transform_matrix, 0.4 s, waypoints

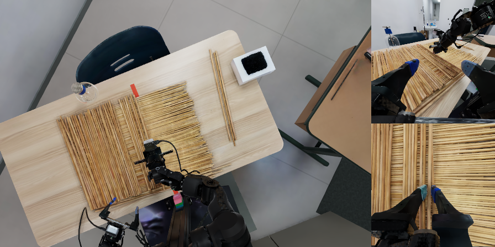R 332 20 31, 62 4 -79, -8 -99 -12, 7. L 151 188 135, 72 -70 3, -70 -72 3, 91. Camera 314 -139 1356, 4 -2 -100, -39 -92 0
right matrix: 0.783 -0.084 0.616 0.332 -0.140 -0.989 0.043 0.020 0.606 -0.120 -0.786 0.031; gripper: 0.007
left matrix: -0.004 -0.697 0.717 0.151 0.042 -0.716 -0.697 0.188 0.999 0.027 0.032 0.135; gripper: 0.091

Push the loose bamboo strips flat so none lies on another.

right matrix: 0.783 -0.043 0.621 0.354 -0.060 -0.998 0.006 -0.008 0.620 -0.042 -0.784 0.027; gripper: 0.001
